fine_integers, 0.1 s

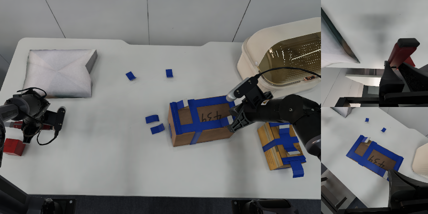R 280 -243 218, 38 32 -87, 64 -77 0, 0. L 289 436 77, 7 46 -89, -100 6 -5, 28. Camera -8 -8 845, 43 -2 -90, -1 -100 2
27993,-24335,21799,-27070,-9872,-7179,0,28899,43560,7660,-18883,19768,4084,2778

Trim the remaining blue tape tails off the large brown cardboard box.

28084,-24437,21645,-27148,-9757,-7166,0,27970,45246,3510,-17871,20508,4838,0
